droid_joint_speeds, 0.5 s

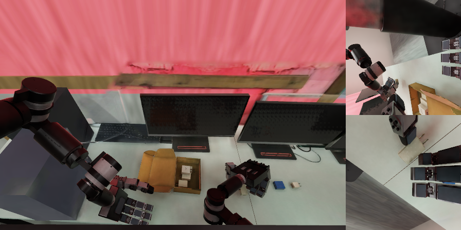R joints 99 -97 -103 -54 97 -88 -100, 331 -338 64, -49 -1 -87, 0 100 -1, 19, tips -113 -67 129, -105 -107 129, -68 -108 122, -46 -126 115. L joints -157 -76 34 103 -54 -68 -22, 247 99 156, -12 -99 1, -54 6 -84, 114, tips -111 42 144, -162 175 129, -136 197 129, -109 215 122. Torso joints 100. Base. Camera 43 -1 882, 69 1 -73, 0 -100 0

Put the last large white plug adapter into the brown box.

[-0.14, 0.02, -0.28, -0.13, -0.10, 0.25, 0.03, 0.85, 0.000, 0.000, 0.000, 0.000, 0.000, 0.000, 0.000, 0.000, 0.000, 0.000, 0.000, 0.000, 0.00, 0.00, 0.00, 0.00, 0.00, 0.00, 0.00, 0.00, 0.000, 0.000, 0.000, 0.000, 0.000, 0.000, 0.000, 0.000, 0.000, 0.000, 0.000, 0.000, 0.000, 0.000, 0.000, 0.000]
